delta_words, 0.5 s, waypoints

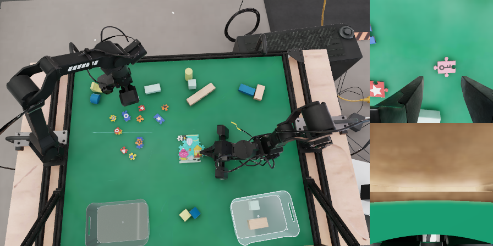R 53 961 182, -90 43 6, -7 0 -100, 0. L -226 936 426, -1 100 0, -31 0 95, 36. Camera 971, -1 96 29, 100 1 0

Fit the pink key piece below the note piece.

R right 3 down 6 away 1 tipright 1 L left 6 away 2 ccw 3 open 1
